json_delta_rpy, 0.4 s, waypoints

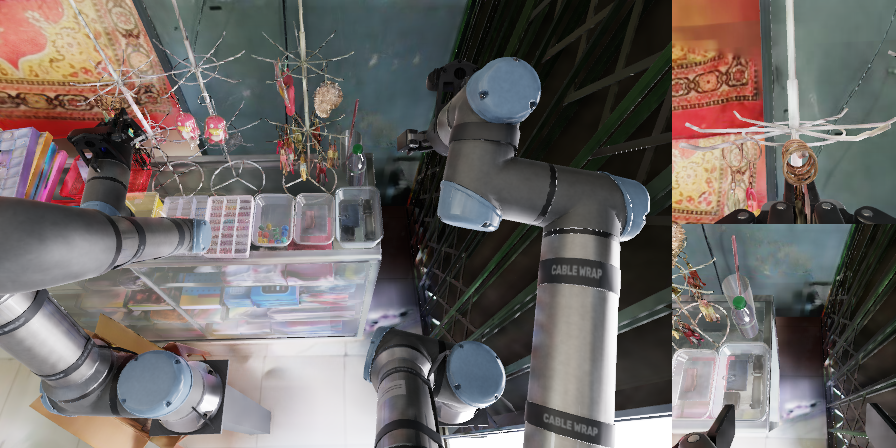R 377 -232 429, 50 0 -87, 0 -100 0, 88. L 573 453 351, 99 12 0, 12 -99 -1, 10. Camera -119 -30 985, 51 -2 -86, -3 -100 0

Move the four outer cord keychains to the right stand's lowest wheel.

{"left": {"position": {"x": -7.9, "y": -0.6, "z": 8.7}, "rotation": {"roll": 0.0, "pitch": 0.0, "yaw": 0.1}, "grip": 0.00}}
